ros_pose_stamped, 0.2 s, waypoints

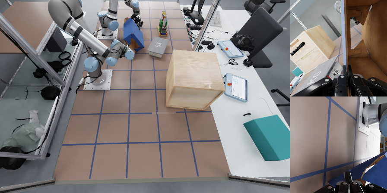R 284 -100 136, -16 83 -53, -10 52 85, 0. L 401 258 129, 9 -99 -5, -79 -5 -61, 4. Camera 421 -1124 993, 3 49 -87, 100 -3 2
right_pose: {position: {x: 0.2836, y: -0.1000, z: 0.1357}, orientation: {x: 0.080, y: -0.871, z: -0.483, w: 0.045}}
right_gripper: {position: 0.0000}
left_pose: {position: {x: 0.4015, y: 0.2581, z: 0.1286}, orientation: {x: 0.351, y: -0.632, z: 0.632, w: 0.277}}
left_gripper: {position: 0.0040}

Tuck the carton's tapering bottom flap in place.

right_pose: {position: {x: 0.2776, y: -0.1018, z: 0.1297}, orientation: {x: 0.081, y: -0.871, z: -0.482, w: 0.046}}
left_pose: {position: {x: 0.4010, y: 0.2578, z: 0.1282}, orientation: {x: 0.354, y: -0.631, z: 0.633, w: 0.275}}
left_gripper: {position: 0.0004}
